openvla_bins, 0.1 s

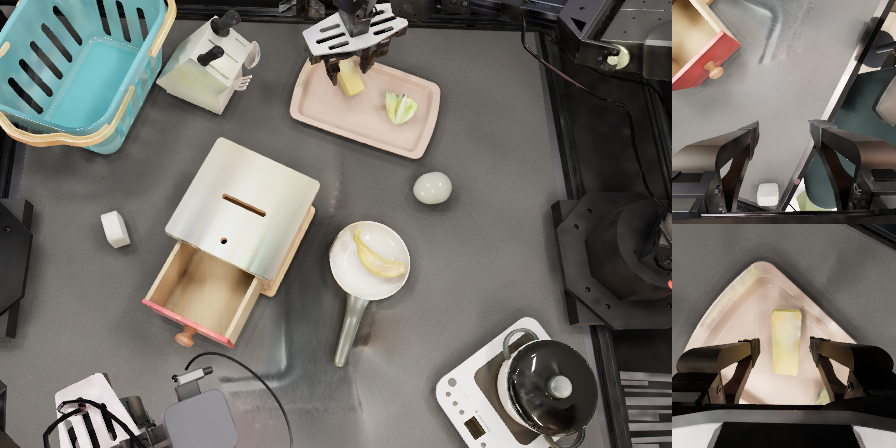R 19 -238 870, -11 29 95, 91 -36 22, 45. L -177 217 536, 7 22 97, 43 87 -23, 42. Camera 781, 10 -30 -95

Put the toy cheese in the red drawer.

128 128 128 128 128 128 225 128 128 128 128 128 128 207
